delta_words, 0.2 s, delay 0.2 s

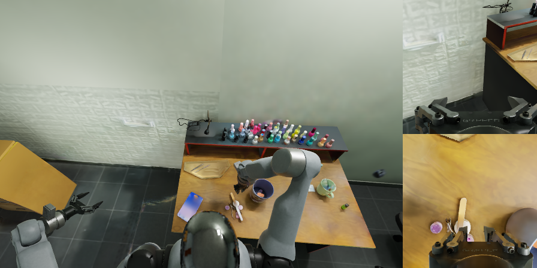R 200 1165 460, 0 100 0, 92 0 39, 28. L -587 988 376, 39 57 72, 88 0 -47, 102. Camera 1272, -2 78 62, 100 3 0

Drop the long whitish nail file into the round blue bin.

R left 15 down 27 near 2 cw 5 close 1
